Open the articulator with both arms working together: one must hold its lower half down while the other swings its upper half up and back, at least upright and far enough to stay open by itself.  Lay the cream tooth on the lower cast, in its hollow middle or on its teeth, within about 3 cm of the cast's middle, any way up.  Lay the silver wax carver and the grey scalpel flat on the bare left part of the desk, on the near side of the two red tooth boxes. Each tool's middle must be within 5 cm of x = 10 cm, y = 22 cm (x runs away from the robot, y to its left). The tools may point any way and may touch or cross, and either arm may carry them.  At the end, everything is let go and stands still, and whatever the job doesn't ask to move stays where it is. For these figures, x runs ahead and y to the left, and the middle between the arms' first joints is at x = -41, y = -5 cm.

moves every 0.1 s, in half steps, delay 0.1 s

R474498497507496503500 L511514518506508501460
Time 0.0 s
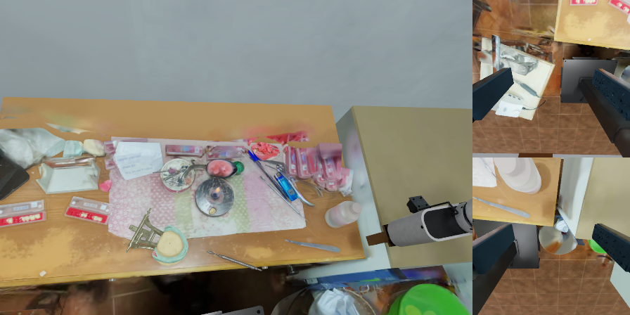C565 R610654277499600501598500519094e649614239 L405617240501600500598499519094e376583203

R449494498517490507500 L517528538510512502460
R422492493526484513500e504510489 L529546561515520505460e500508500
R400492491533480517500e578432509 L536558576521528508462e502516498
R388492491537476519500 L541564581525534509475
R383488494539472522500 L547570584528538512489
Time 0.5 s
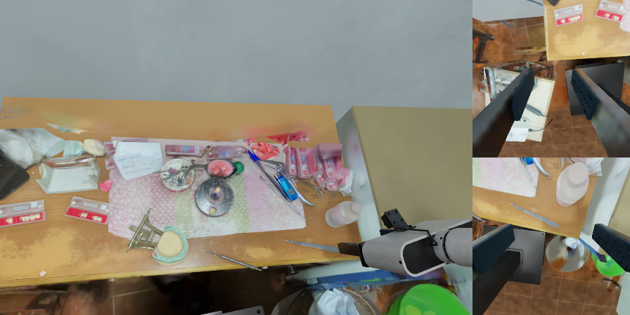C565 R589653274487597522594505535094e654602242 L415630257497599517600504494032e379588204

R373496494542470524500e517232558 L550568579530540512500
R362502488544466527500e450244560 L549564573530540514500
R359510489544462527500e404298557 L550562560530540516500
R359514493544458527500e385384547 L551558553530542516500
R365524490539456522500e408506531 L551552540528540515500e526576472
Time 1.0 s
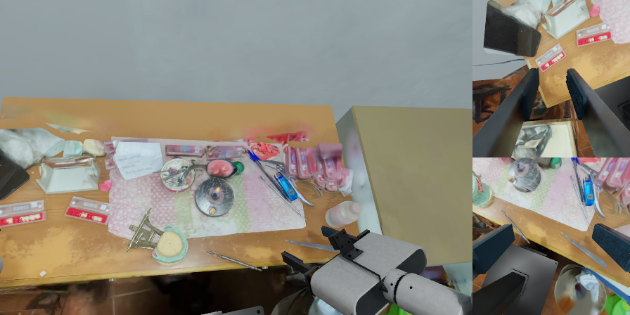C565 R559654273462582543583509555094e652566253 L428645274496591542590522461031e383600202

R371522494531462520500 L555546531527540517500e531584467
R378530491524468521500 L560546518527540517500
R384534488524468521500 L563538512529540518500
R399536487521470516500 L562534504529540518500e518566450
R411536485517474516500 L566532496529540518500e521572443
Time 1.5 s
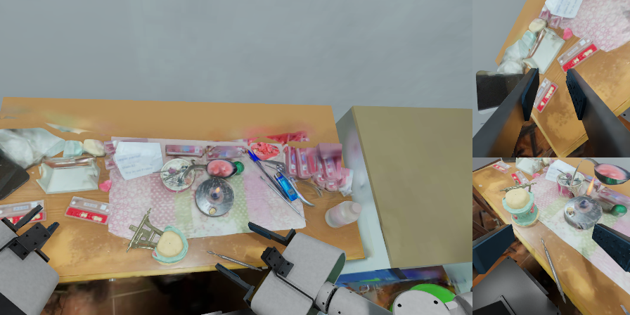C565 R525664270432559545558504582094e636582255 L447658280505574567558552438031e388619192

R427530486514478513500e485572483 L570530485529538518500
R441524491512480510500 L572528477529538520500
R455518489509484508500 L571520471529538520500e534572421
R465512493507488505500 L574518465529536520500e532564417
R480504496504494503500 L566516464525530517500
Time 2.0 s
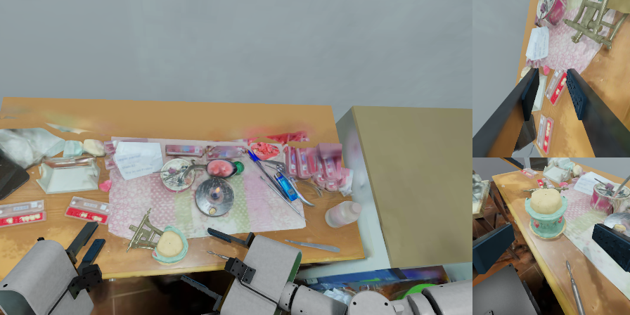C565 R511670268422549538544501590094e632596252 L467663275520557579525575439031e394635176

R494498499 L558514462523528517500
R498496502 L549510469520524514500e515528442
R498496502 L540508473516520511500
R498494502 L528506479513514507500
R498494502 L519506485509510506500e518518461
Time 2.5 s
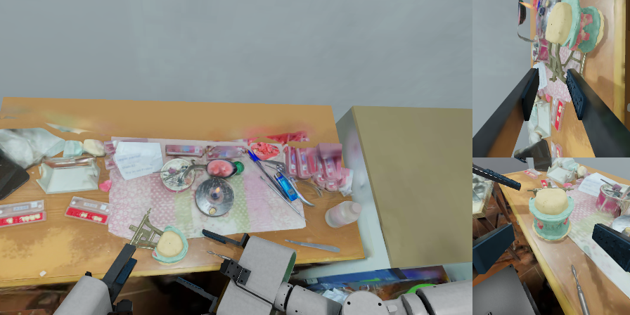C565 R510671267421548537543501590094e631598252 L483665266534544583501588453031e399643162

R496496501 L507504493504504503500e518516469
R497496504 L498504498
R497494504 L496502501
R498494502 L494502501
R498496502 L494500501
R498496502 L494502501
R498496502 L493502503
R496494501 L496502501
R496494501 L496500501
R498496502 L494500501
R498496502 L493502503
R497494504 L496502501
R497494504 L496502501
R498496502 L494502501
R484506507 L494502501
R471516515 L494502501
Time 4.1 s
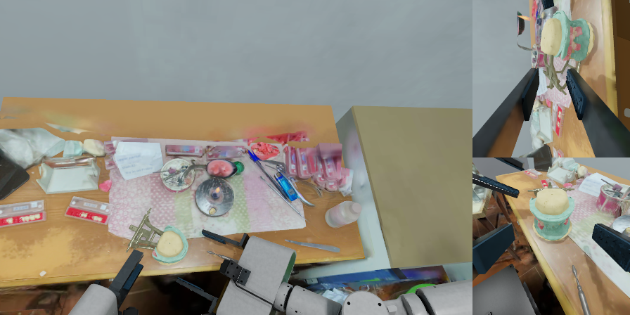C565 R509672269421548538544500590094e630599251 L485666265536543583499589454031e401645159

R464520516502498502500 L494500501
R464520516 L496500501
R464520516 L495502503
R462518515 L493502503
R467514512 L494502501
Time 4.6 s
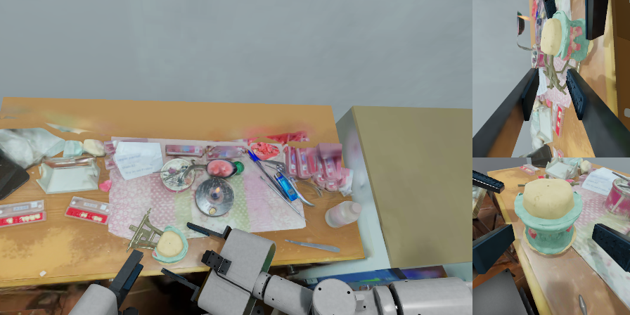C565 R501678272420547538543500590094e623603250 L485666265536543583499589454031e401645159

R474510509 L494502501
R486502508 L496502501
R494496501 L496502501
R498496502 L494502501
R497496504 L494500501
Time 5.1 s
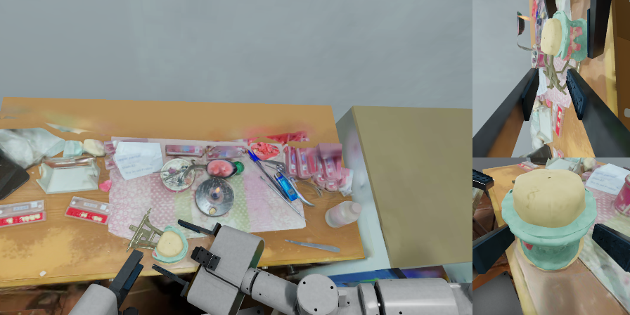C565 R497681274420547538543500590094e619605249 L485666265536543583499589454031e401645159

R498494502 L494500501
R498494502 L494502501
R497496504 L496502501
R498496502 L495502503
R498494502 L496500501
R498494502 L496500501
R498496502 L496502501
R498496502
R498496502
R496496501
R495494503
R498494502
R498494502
R497496504
R498496502502498500460
R498496502502498500460
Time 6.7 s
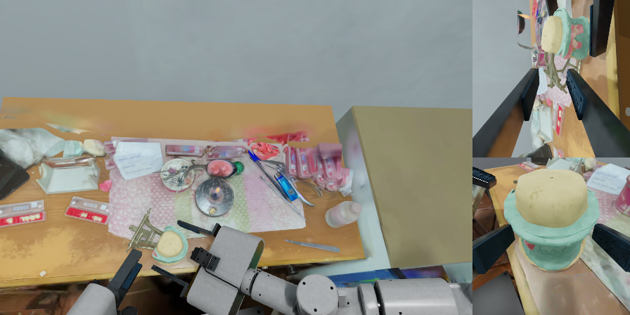C565 R497681273420547537543500590083e619605249 L484665265536543583499589455031e401645158

R498494502502498500460
R498494502502500500460
R497496504502500500460
R498496502502498500460
R498494502
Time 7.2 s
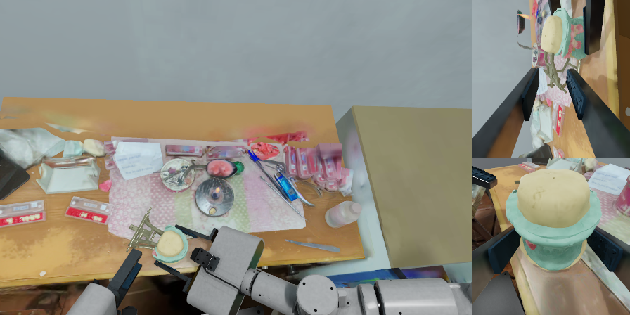C565 R497681273420547537542500591073e619605249 L484665265536543583499589455031e402645159

R498494502
R498496502
R497496504
R496494501
R496494501
R498496502
R498496502
R498496502
R498494502
R497494504
R497496504
R498496502
R498496502 L505506515502502502500
R498494502 L510514531
R498494502 L511514537e532510504
L514516535500502500500e542514496
L514514531
L513512527
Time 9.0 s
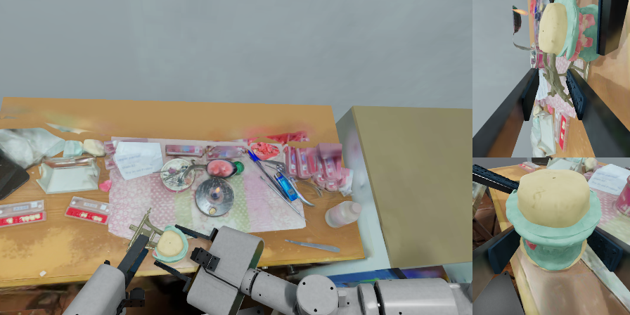C565 R497681273420547537542500591073e619605249 L487670273536543583497589455031e407646160

L507506516e523506498
L501500504e516506489
L500502500
hold
hold
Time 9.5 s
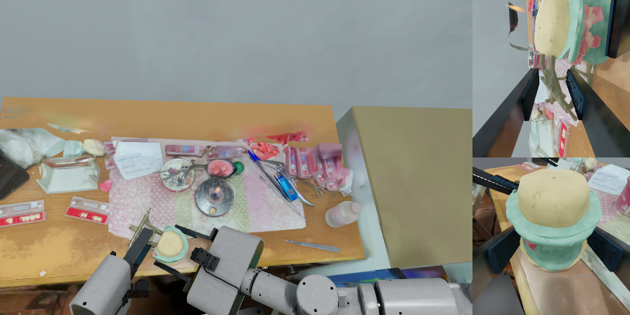C565 R497681273420547537542500591073e619605249 L488671276536543583497589455031e411647161

hold
L500500498500500500479
L500500498500500500479
L500500500500500500489
hold
hold
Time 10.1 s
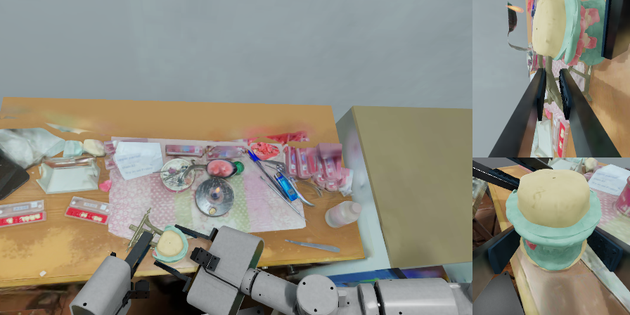C565 R497681273420547537542500591073e619605249 L488671275536543583497589455015e412647160

hold
L500498500498496491507
L500498500495492485500
L498494502489488473500
L496490501487482463500
L491490502486480455500e546516452
L491490502488478447500e549516448
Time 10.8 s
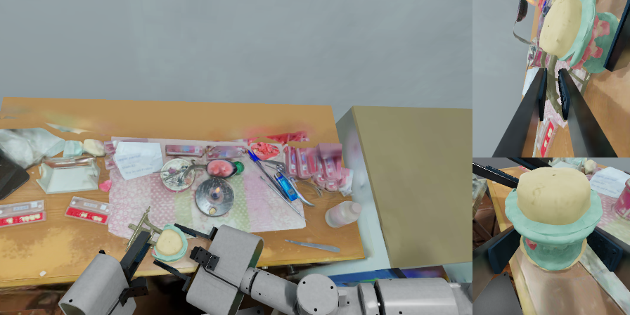C565 R496680274420547537542500591073e619605249 L487670276537541583528581448013e417649154

L491490502488478445500
L489490504490480447500
L487492506490480445500
L487494504490482445500
L485496505486482444500
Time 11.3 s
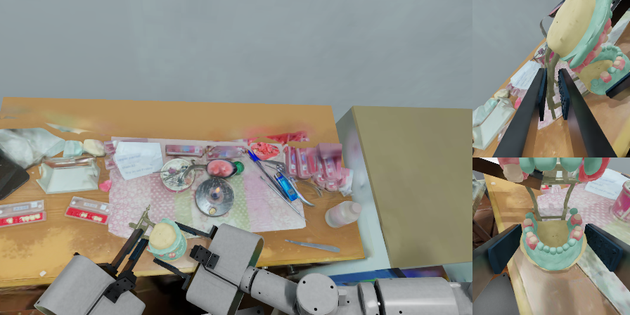C565 R496679275420546538543499591073e619604249 L485668277539531587570552450012e427651144

L487496506484484446500
L486498508482484448500
L484502507480484447500
L487504506480486447500e498500500
L487504506478486447500e495500503
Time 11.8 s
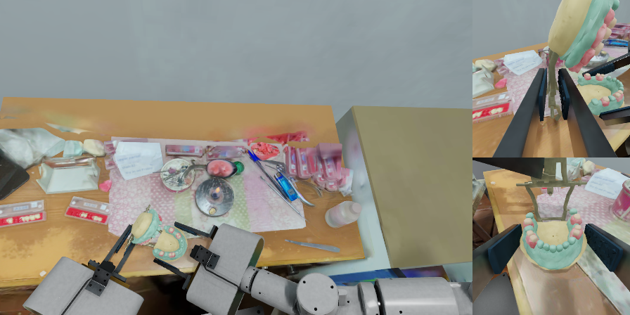C565 R497680275420546538543499591073e619604249 L481667278540525588592494460012e433651141

L485506505477486451500
L487508506475486452500
L491508506476486457500
L493508505477488461500
L494508501480490468500
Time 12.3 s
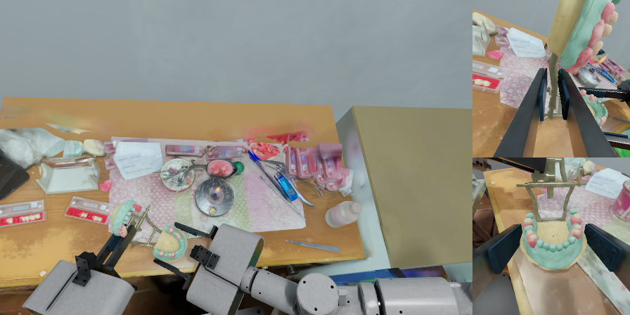C565 R497680274420546538542499591073e619604249 L478669280540527588585452477012e435651141

L494508501483490474500
L496506501487492481500e495500505
L498504502492494486500e485502505
L498502502497498493500
hold
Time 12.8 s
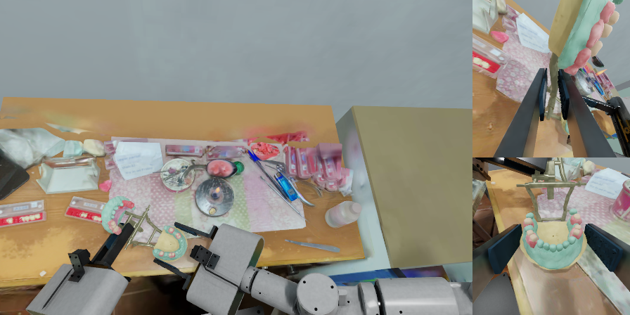C565 R497680274420546538543500591073e619604249 L477669280539530587574434490012e436651142

hold
hold
hold
R500500500500500500521 L500502500500500500514
R500500500500500500521 L500502500500500500507
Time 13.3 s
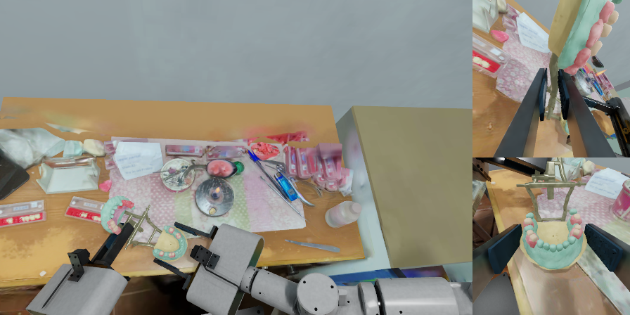C565 R497680274420546538542499591076e619604249 L476670281539530587574434490019e435651142

R500500500500500500517
hold
hold
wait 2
L494498487
L489496473
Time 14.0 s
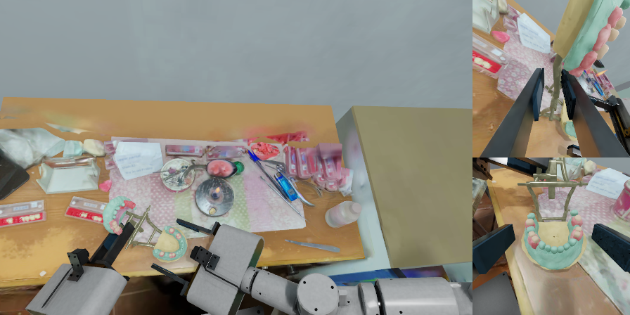C565 R497680274420547538542499591093e619604249 L476670280539530587574434490019e435651141

R518484491 L485498462
R536468482 L482498456
R565460478494498489500 L484500458
R592460479492496478500 L485498462e468498467
R601470485488492465500e512338541 L478500475492510511500e428498504
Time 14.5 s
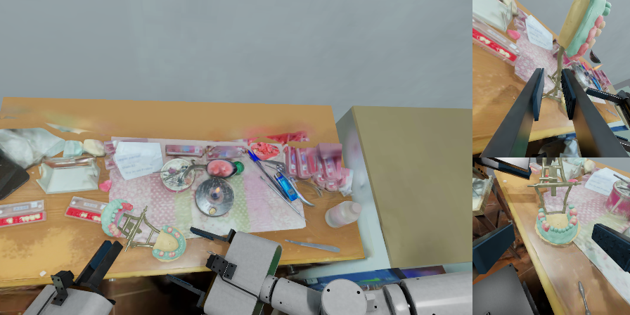C565 R509672268423554533539500592093e623587253 L472669269539530587574433490019e422648138

R608486490482490454500 L474502487487518524500
R598488490484490456500 L465500491482524529500
R585486492487492461500 L453502489480532539500
R569490493488492467500 L439506488479536545500e272298689
R560496495491492472500 L434498495482534543500
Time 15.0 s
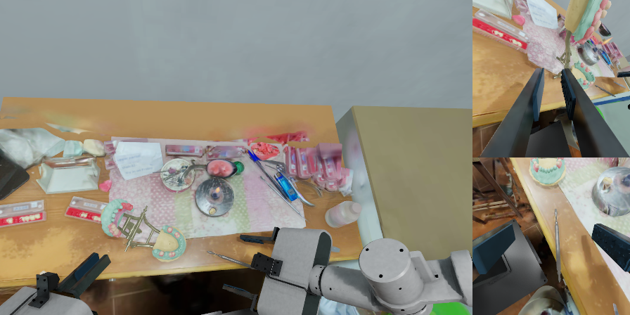C565 R533671265446582518532500595093e614548256 L465670265547553571584449483019e381633159

R535506499495496483500e433450469 L448496496477534534500
R510506500 L474496499486518518500
L493494505
L500502498
hold
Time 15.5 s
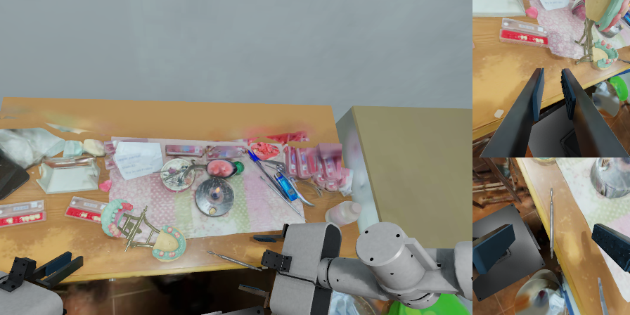C565 R540671265454588515530500595093e601536251 L456670264546570555589464471019e366609178

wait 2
R504504499500498498500 L475500491485518526500
R506508499498498498500 L449500480470538549500
R504506499 L458494486471538543500
L471498490473532536500e545466574
L475500491475530534500e554480569
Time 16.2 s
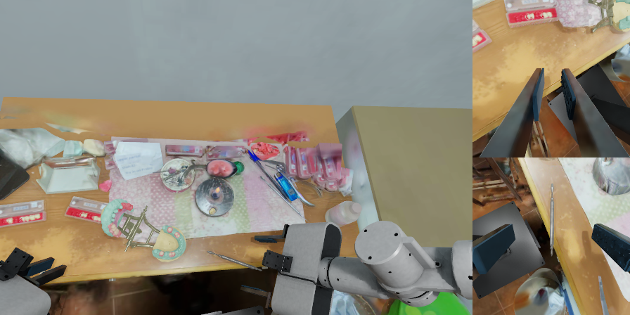C565 R541672264455588513529500596093e600536250 L447671260532590530587484454019e370600191

L478502490478528532500
L481502492480526529500
L479502492483524527500e557500543
L482500497486520522500e553512531
L489502496486516518500
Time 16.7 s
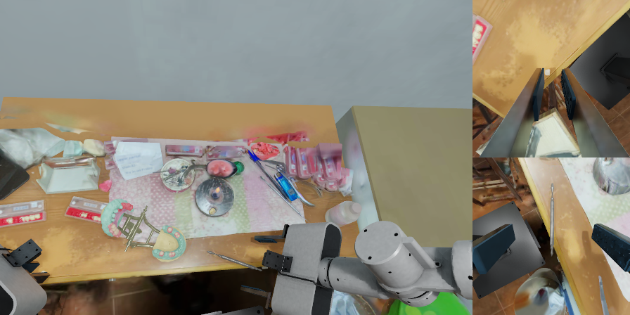C565 R541672264455588513529500596093e600536250 L440672258509599506575497434019e384596206

L493502497491512513500
L494498497494508509500e529520508
L496500497497504506500e522524502
hold
hold
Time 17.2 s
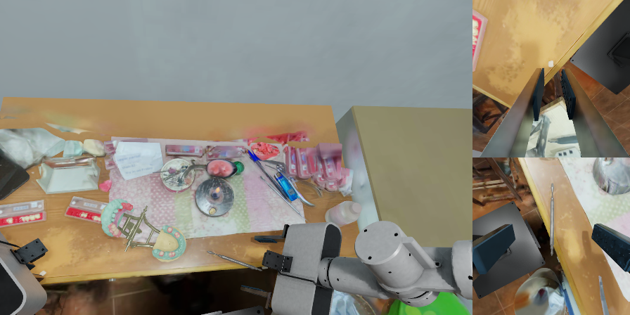C565 R541672264455588513529500596093e600537251 L438672257500600499570500429019e393598209

hold
R500522498500502498460 L501522504500500500508
R503544496500504498460 L502546509500500500508
R503542496500504500460 L501548504e523548486
R501536496500502500460 L502538500e526554483
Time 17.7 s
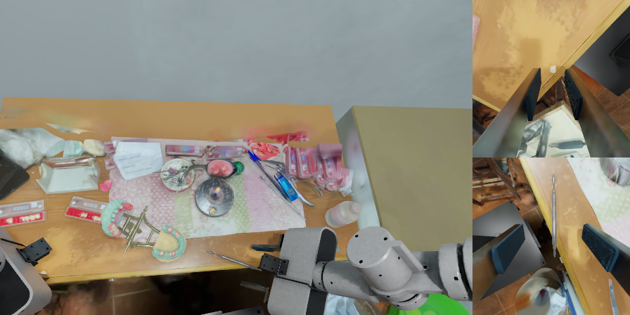C565 R541679263456589514531500595055e601542253 L439679259500600500570500428027e394602208

R500524498500500500470 L502526498
R500512498500500500483 L500512498
R500506500 L500508500e518528489
R502506500 L500506500e523536486
L502506498
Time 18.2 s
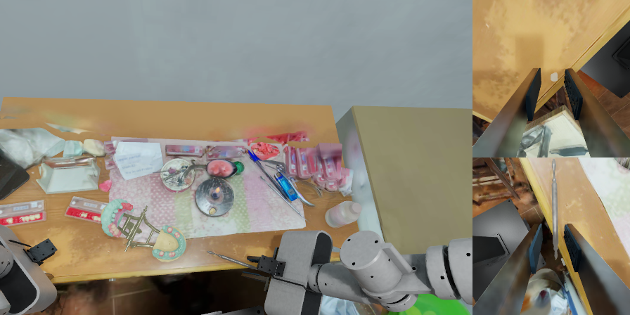C565 R541682263456589514531500595025e602547255 L439683259500600500570500429027e398610206

hold
hold
hold
R500500502500500500494 L500500500500502500494
R500500502500500500494 L500500500500502500494
R500500500500500500489 L500500500500500500489
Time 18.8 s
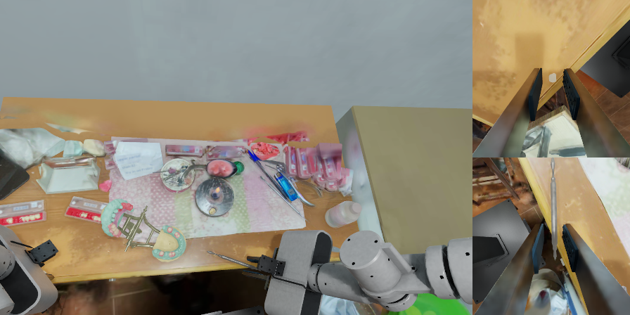C565 R541683264456589515531500595020e603548255 L439684259500600499569500428021e400612205

R500500500500500500489 L500500500500500500489e509512496
R500500500500500500492 L500500498500500500491e509512496
R498500500500500500495 L502500498500500500494
R500500500500500500495 L500500500500500500495
R500500500500500500495 L500500500500500500495
